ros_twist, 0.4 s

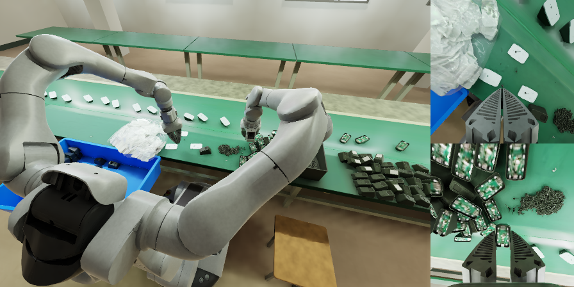R 674 -247 83, 47 1 -88, -17 98 -8, 40. L 517 142 61, 8 -3 -100, 69 -72 8, 1. Camera -82 -273 751, 67 21 -71, 30 -95 1

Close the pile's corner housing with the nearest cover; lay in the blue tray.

right_twist: {linear: {x: 0.000, y: 0.000, z: 0.000}, angular: {x: 0.00, y: 0.00, z: 0.00}}
right_gripper: {position: 0.032}
left_twist: {linear: {x: -0.018, y: -0.061, z: -0.051}, angular: {x: 0.06, y: 0.13, z: -0.32}}
left_gripper: {position: 0.000}
